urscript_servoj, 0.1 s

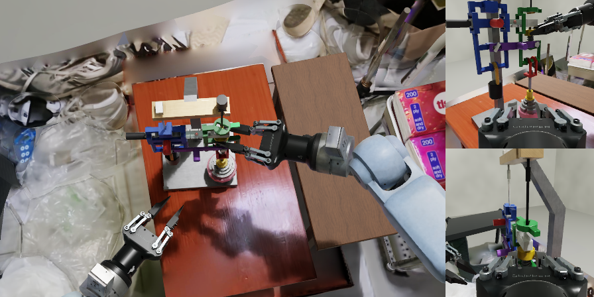R joints -49 46 -1 93 34 -1 -41, 470 -42 260, 37 89 -25, 92 -38 -1, 28. L joints 31 -31 66 -102 -39 -29 -23, 372 71 156, 71 -65 -27, -68 -73 -2, 32. Camera 108 6 1352, 30 -4 -95, -13 -99 0
servoj([-0.8631, 0.7990, -0.0166, 1.6291, 0.5861, -0.0125, -0.7179]) # right
rq_move(186) # right
servoj([0.5476, -0.5469, 1.1440, -1.7866, -0.6722, -0.5040, -0.4100]) # left
rq_move(177) # left

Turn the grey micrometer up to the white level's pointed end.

rq_move(255) # right
rq_move(176) # left
